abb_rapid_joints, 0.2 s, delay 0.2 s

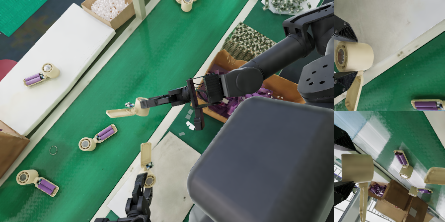R joints -29 -70 77 -138 71 19 19, 358 -29 192, 61 66 -44, -4 58 81, 56. L joints 56 11 22 -142 129 42 62, 164 168 103, 33 -48 -81, 75 -39 54, 55. Camera 164 58 851, 17 -18 -97, -72 -70 0
T_ROB_R: MoveAbsJ [-28.7,-69.6,76.8,-137.6,70.6,19.2,19.3], vmax, fine, tool0;
T_ROB_R: g_MoveTo 55.6;
T_ROB_L: MoveAbsJ [56.0,11.2,22.2,-142.5,129.0,41.6,62.3], vmax, fine, tool0;
T_ROB_L: g_MoveTo 55.3;

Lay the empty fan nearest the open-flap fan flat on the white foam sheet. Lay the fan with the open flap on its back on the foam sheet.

T_ROB_R: MoveAbsJ [-32.6,-77.0,77.2,-144.1,89.6,2.8,12.7], vmax, fine, tool0;
T_ROB_R: g_MoveTo 39.6;
T_ROB_L: MoveAbsJ [55.1,25.7,22.0,-141.6,153.0,15.8,85.3], vmax, fine, tool0;
T_ROB_L: g_MoveTo 40.0;
